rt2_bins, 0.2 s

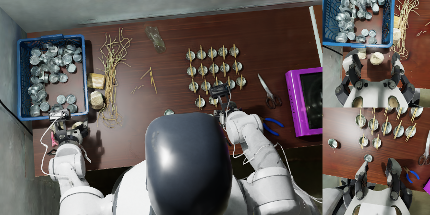R 295 -217 98, 41 9 -91, 20 -98 -1, 53. L 304 334 121, 69 4 -72, 6 -100 0, 88. Camera 75 36 1562, 17 -2 -99, -11 -99 0

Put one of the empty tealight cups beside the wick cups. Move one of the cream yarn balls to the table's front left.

0 124 135 121 127 136 128 145 117 126 120 127 131 133 70
